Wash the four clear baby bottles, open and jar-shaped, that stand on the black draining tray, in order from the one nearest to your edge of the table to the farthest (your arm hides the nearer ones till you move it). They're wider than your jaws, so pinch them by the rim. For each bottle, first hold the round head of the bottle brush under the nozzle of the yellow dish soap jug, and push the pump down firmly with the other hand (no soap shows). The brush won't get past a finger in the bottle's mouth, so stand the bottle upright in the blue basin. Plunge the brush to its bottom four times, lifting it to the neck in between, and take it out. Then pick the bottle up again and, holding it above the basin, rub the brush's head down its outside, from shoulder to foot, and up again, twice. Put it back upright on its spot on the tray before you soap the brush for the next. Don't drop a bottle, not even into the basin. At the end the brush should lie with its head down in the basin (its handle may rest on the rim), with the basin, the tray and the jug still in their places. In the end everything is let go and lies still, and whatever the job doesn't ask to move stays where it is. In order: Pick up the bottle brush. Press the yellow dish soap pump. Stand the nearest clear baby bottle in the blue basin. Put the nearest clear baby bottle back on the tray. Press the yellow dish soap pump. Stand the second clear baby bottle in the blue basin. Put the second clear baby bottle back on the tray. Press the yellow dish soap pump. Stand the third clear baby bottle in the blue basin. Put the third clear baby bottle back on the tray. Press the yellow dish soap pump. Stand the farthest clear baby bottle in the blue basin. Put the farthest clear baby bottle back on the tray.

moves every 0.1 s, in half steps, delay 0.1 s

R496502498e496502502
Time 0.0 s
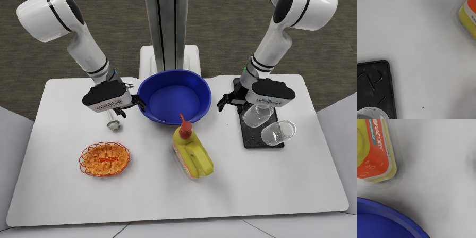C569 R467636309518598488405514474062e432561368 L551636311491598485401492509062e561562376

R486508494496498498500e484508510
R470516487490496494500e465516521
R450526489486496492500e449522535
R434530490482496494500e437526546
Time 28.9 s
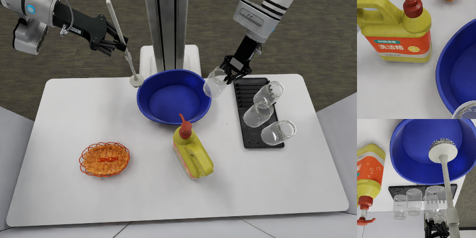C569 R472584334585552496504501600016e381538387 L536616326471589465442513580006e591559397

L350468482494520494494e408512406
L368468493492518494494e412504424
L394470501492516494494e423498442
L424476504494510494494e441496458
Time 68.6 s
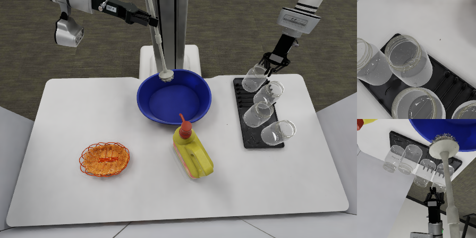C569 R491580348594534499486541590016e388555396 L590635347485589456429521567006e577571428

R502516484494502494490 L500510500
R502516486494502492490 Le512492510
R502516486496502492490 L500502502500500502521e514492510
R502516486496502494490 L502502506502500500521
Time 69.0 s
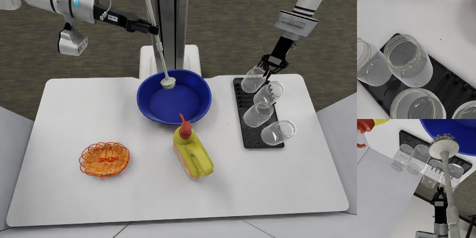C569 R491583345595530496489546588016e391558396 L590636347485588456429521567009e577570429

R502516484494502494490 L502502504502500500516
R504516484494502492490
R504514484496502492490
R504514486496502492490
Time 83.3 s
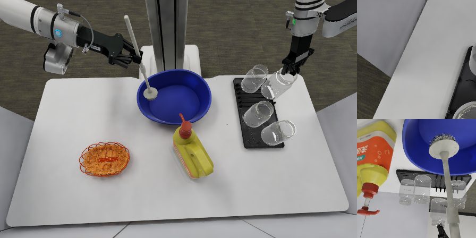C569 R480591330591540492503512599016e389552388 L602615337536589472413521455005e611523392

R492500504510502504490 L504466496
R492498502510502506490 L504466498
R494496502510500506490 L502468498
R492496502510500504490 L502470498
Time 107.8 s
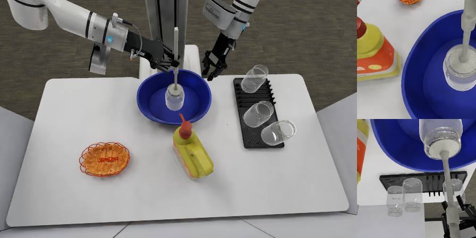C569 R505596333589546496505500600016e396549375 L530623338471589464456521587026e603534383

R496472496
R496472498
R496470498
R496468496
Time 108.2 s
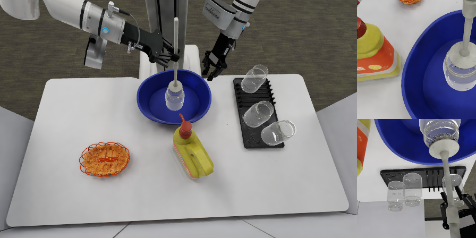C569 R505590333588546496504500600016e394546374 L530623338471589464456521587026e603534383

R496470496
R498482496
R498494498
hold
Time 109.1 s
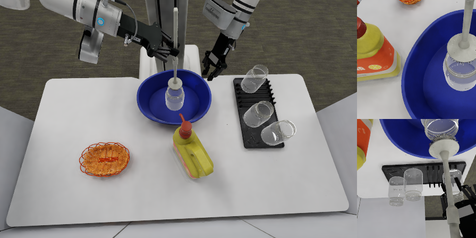C569 R505586332588547495505501600016e392544375 L530623338471589464456521587026e603534383

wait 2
R494498512498498498490e494506512
R477488545492488494490e479514535
R456478583486478492490e466520563
R441474605480474491490e460522585
R437476610476474491490e462518593
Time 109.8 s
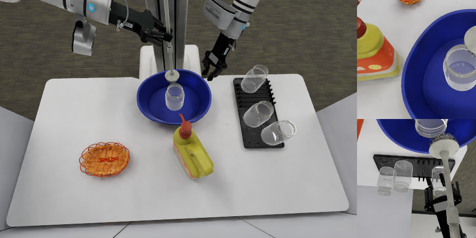C569 R497581347591541503490514599016e388546384 L530623338471589464456521587026e603534383

R445482599478476493490e470510585
R464490565486486496490e483504556
R485498528496496498490e493502526
R496500506
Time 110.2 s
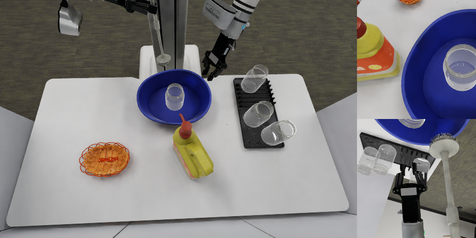C569 R490578361592539509480525595016e383548396 L530623338471589464456521587026e603534383

hold
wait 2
L478504483e482512482
L425516450498498500500e436532438
L376520435e392542409
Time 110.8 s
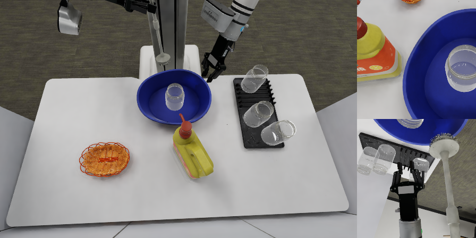C569 R489578361592539509480525595016e383548397 L526625333473589463453521586026e598537379

L379512457500506502500e400532427
L434504486500506502500e449514467
L482502500
hold
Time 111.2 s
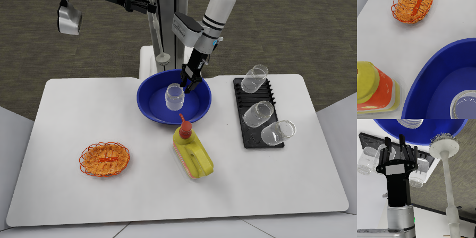C569 R489578361592539509480525595016e383548397 L511627328471588464456521587026e586541369

hold
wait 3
L492508496
L482514492
L476516491
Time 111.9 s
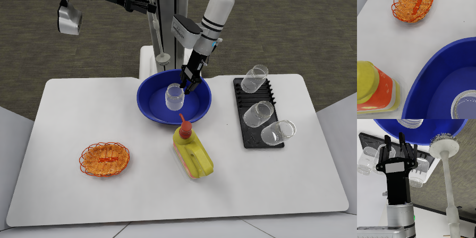C569 R489578361592539509480525595016e383548397 L510628327471589463455521587026e584542369

L474516491
L480520493
L484522496
L492526498
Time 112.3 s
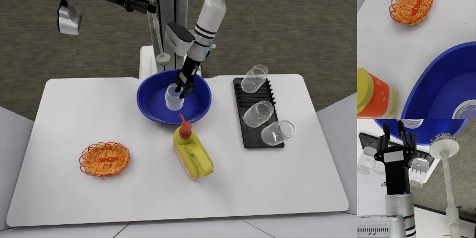C569 R489578361592539509480525595016e383548397 L506633325471588463455521587026e580545368

L496528500
L498526502
L498522504
L498512502502500500473
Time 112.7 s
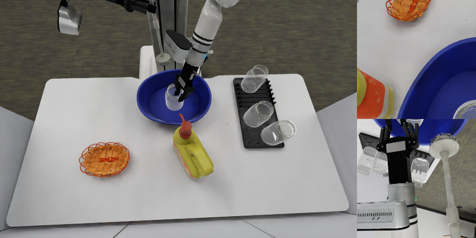C569 R489578361592539509480525595016e383548397 L505637325471588463456521587026e578547369

L500506502502500500473
L498500500500500500485
L498500500500500500494
L500500502500500500494
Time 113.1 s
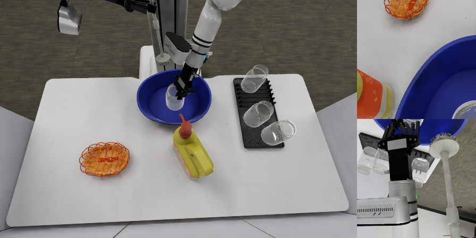C569 R489578361592539509480525595016e383548397 L505638325471589464456521587006e578547369

L500500502500500500494
L500488500
L500478500
L500472498
L502472498
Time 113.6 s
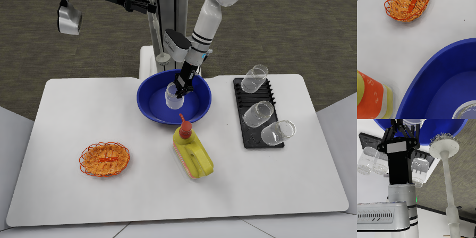C569 R489578361592539509480525595016e383548397 L505635326471589464456521587006e579546368

L502472496
L502472496
L502472498
L500472498
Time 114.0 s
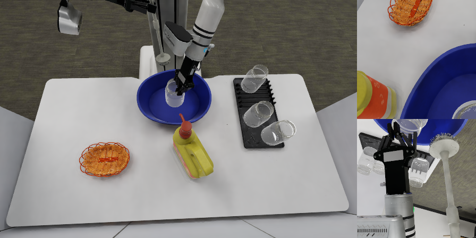C569 R489578361592539509480525595016e383548397 L505630326471589464456521587006e580543366

L500472498
L500472498
L502472498
L502472498
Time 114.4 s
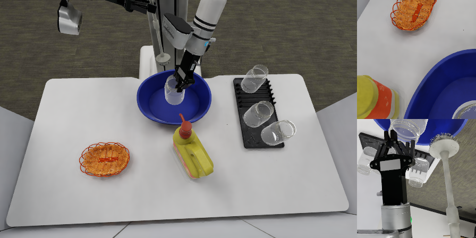C569 R489578361592539509480525595016e383548397 L505624326471589464456521587006e580540365

L502472498
L500470498
L502470498
L502472498
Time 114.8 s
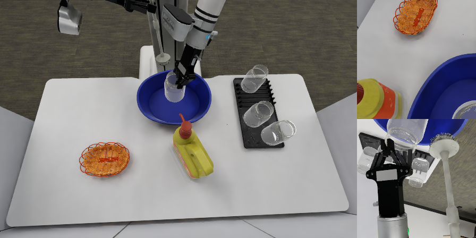C569 R489578361592539509480525595016e383548397 L505618326471589464456521587006e581537364

L502472498
L500472498
L500482496
L502494498
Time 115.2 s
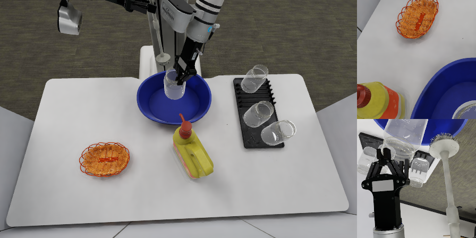C569 R489578361592539509480525595016e383548397 L505614325471589464456521587006e581534363

hold
hold
R504500492
R508500484
R513500480
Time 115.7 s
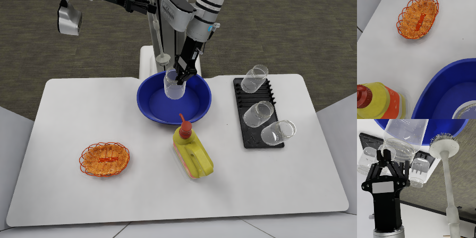C569 R490578359592539509480525595016e384548395 L505614325471589464456521587006e581534363

R515500480
R515500480
R513500480
R508512488
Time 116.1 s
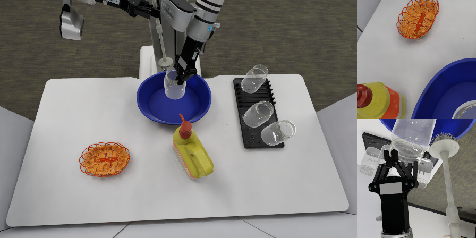C569 R492578356592539509480525595016e385549392 L505614325471589464456521587006e581534363

R504524496
R500530498
R498530498
R500530500
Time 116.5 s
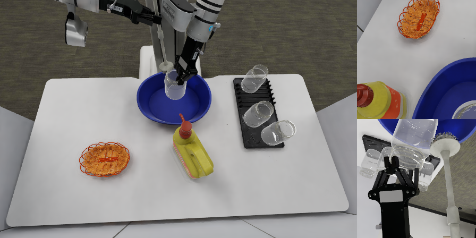C569 R493583355592539509480525595015e387551391 L505614325471589464456521587006e581534363

R500530502
R500530502
R500530500
R500530500
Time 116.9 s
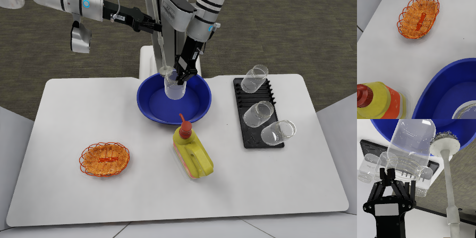C569 R492589355592539509480525595015e389554393 L505614325471589464456521587006e581534363

R500530500
R502532500
R502532500
R500530502
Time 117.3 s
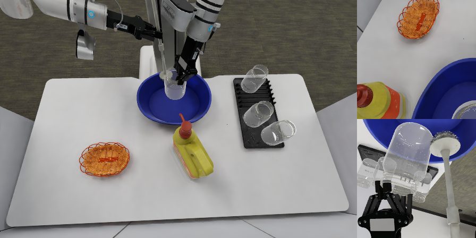C569 R492595355592539509480525595015e390556393 L505614325471589464456521587006e581534363

R500528502
R502506502
R502482502
R500472498
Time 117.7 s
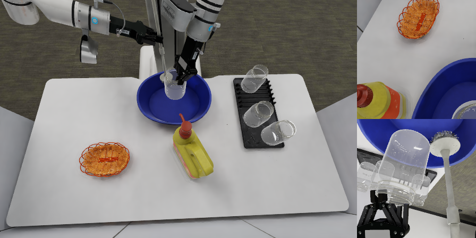C569 R493596356592539509480525595015e391557394 L505614325471589464456521587006e581534363

R498472496
R500472498
R500472498
R500472498
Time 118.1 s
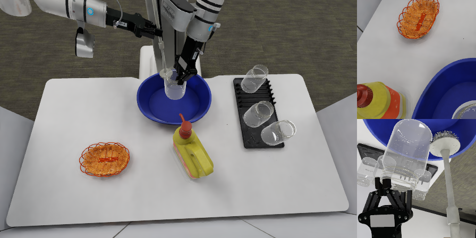C569 R493591356592539509480525595015e389554393 L505614325471589464456521587006e581534363

R500472496
R500472496
R500470496
R502470498
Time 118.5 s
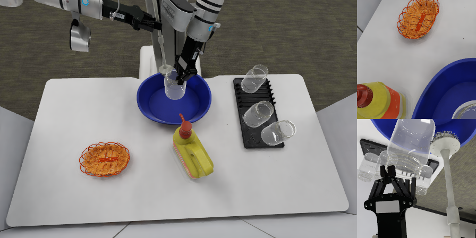C569 R493585355592539509480524595015e387552392 L505614325471589464456521587006e581534363

R502472498
R500472498
R500472496
R500496496
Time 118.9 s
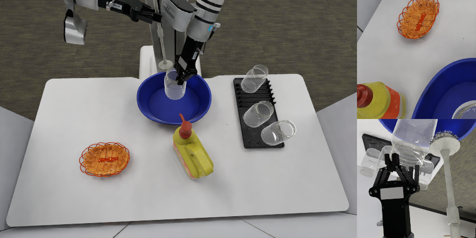C569 R493579355592539509480525595015e386550391 L505614325471589464456521587006e581534363

R500518498
R500530500
R500532500
R500530500
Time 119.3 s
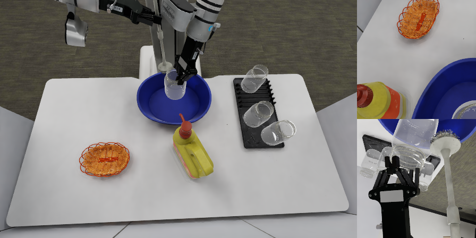C569 R493583355592539509480526595015e387551391 L505614325471589464456521587006e581534363

R500530500
R500530502
R500530502
R500530502
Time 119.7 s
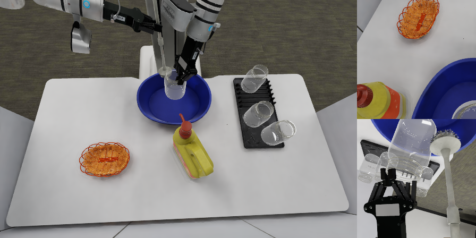C569 R493589355592539509480526595015e389554392 L505614325471589464456521587006e581534363

R500530500
R500530500
R500532502
R502532502
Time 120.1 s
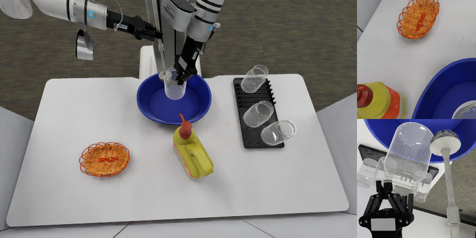C569 R492595355592539509480526595015e390556393 L505614325471589464456521587006e581534363

R502530502
R502504502
R500482502
R500472500
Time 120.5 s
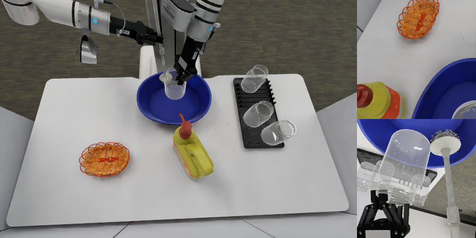C569 R493596356592538509480525595015e391557394 L505614325471589464456521587006e581534363

R498472498
R500472498
R500472496
R500472498
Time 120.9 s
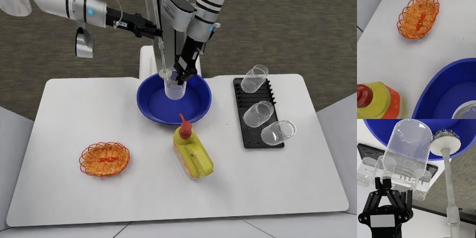C569 R493591355592539509480524595015e389555393 L505614325471589464456521587006e581534363

R500472498
R500472496
R500470496
R502470496
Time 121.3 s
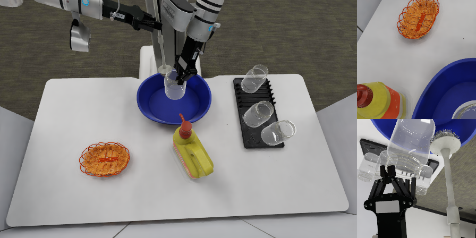C569 R493585355592539509480525595015e388552392 L505614325471589464456521587006e581534363

R502472498
R500472496
R500472496
R498474504
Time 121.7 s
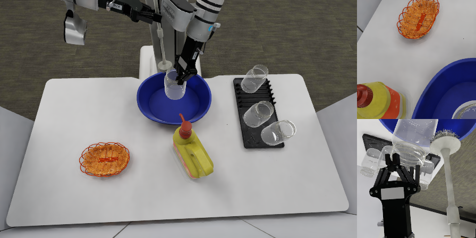C569 R493579355592539509480525595015e386549391 L505614325471589464456521587006e581534363

R494476512
R492478514
R492480512
R492478512
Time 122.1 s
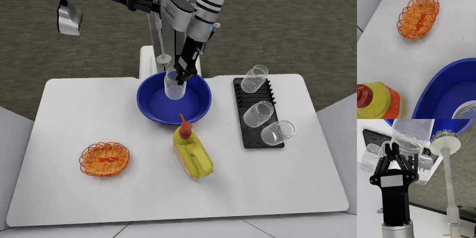C569 R492574358592539510480525595015e384547392 L505614325471589464456521587006e581534363

R490478514
R494488508
hold
hold
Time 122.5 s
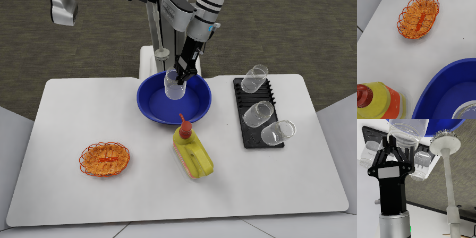C569 R491571360592539509480525595015e382545393 L505614325471589464456521587006e582534363

hold
L512498494500494500494e506502504
L547492481502474502494e522506517
L599486467506448502494e543512531
L655482460508426502494e559516550
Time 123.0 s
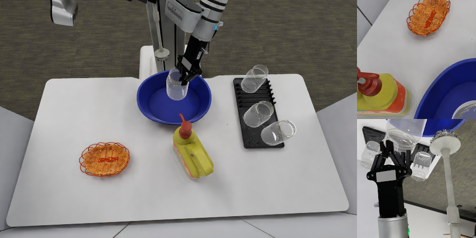C569 R491571359592539509480525595015e382545393 L514611322476589461439518577006e586535367

L701482471508410500494e570516564
L736480492506400496494e572512576
L754476521504398494494e570508586
L755472551504398492494e564504590
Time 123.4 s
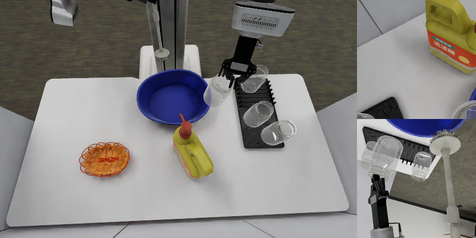C569 R491571359592539509480525595015e382545393 L558606319505590457403514519006e598538380

L738470576502404490494e554498585
L700468587500418488494e542494577
L650472580500438490494e528492559
L589480552500464492494e517494538
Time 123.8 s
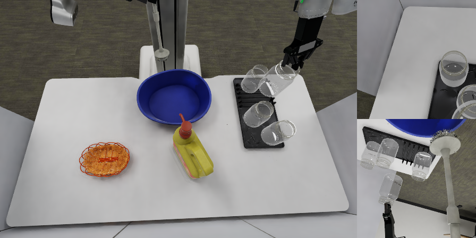C569 R491571359592539509480525595015e382545393 L598599334533589469410519461006e607537394

L537492525500486496494e508496516
L510498504
L504498500
L504498500
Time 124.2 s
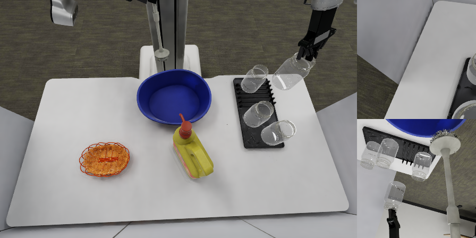C569 R491571359592539509480525595015e382545393 L602598337536589471413520456006e609537397

L504498500
L504498500
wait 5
R500506494498500498490 L500512500
R500512486494500496490 L500522500
R502514486494500494490 L498530502
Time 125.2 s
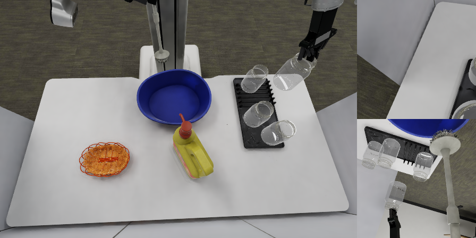C569 R491572358592538508481528594015e383546394 L603600336536588471413521455006e608538398

R502512486496502494490 L498530500
R502512486496502494490 L496530500
R502514486494500494490 L496530500
R502514488496500496490 L496530502
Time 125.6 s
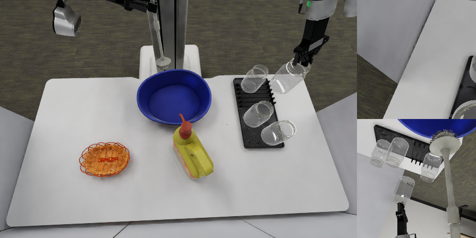C569 R491575354594534505482533593015e385550395 L603605336536588471413521455006e608541399

R504512488496502496490 L496530502
R504512486494502494490 L496530500
R502514486494502494490 L498530500
R502514486496500494490 L498530500
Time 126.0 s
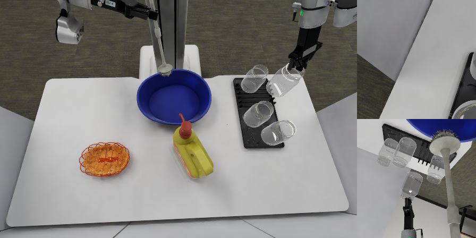C569 R491578351595532503485538591015e387553395 L603611336536588471413521455006e607543401

R502512486496500494490 L496530502
R504510486496500494490 L496528502
R506510488494500494490 L496528500
R506510486494502494490 L496530500
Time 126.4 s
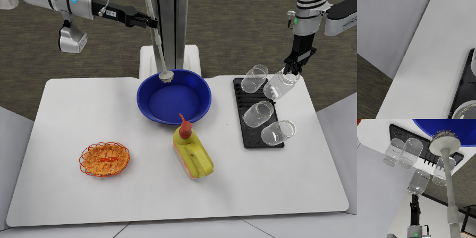C569 R491581348596528501487542590015e390556396 L604616336537588471413521455006e605546402

R504510486494502494490 L496530500
R502512486494500494490 L496530502
R502512486496500494490 L496530500
R506508486496500494490 L496530500
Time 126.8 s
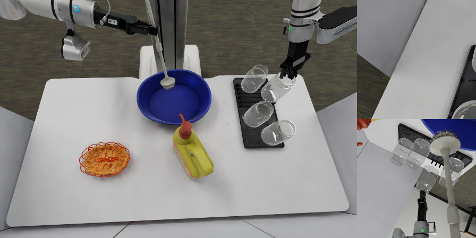C569 R491584345597525498490546588015e393559396 L603623336536588471413521455006e604549404

R506508486494500494490 L496530500
R506508486494502494490 L496530502
R506508486494502494490 L496530502
R504510486494500494490 L496530500
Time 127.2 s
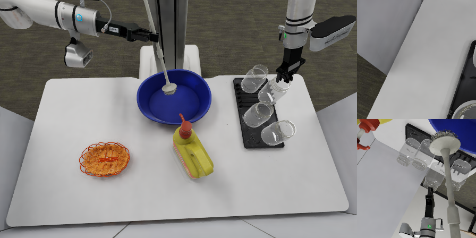C569 R492586342598522496492550586015e395561395 L604628336536588471413521455006e603551404

R504510486496500494490 L494530500
R506508486494500492490 L494528500
R506508486494500492490 L496528502
R506508486496500494490 L496524502
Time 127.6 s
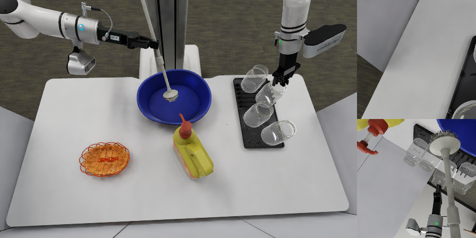C569 R492589339598518495495554584015e399563394 L603633336536588471413521455006e601553405

R506506486494500494490 L496518502
R506508486494500494490 L496510500
R506508486494500494490 L496506500
R506508486494500494490 L496504500500500500521
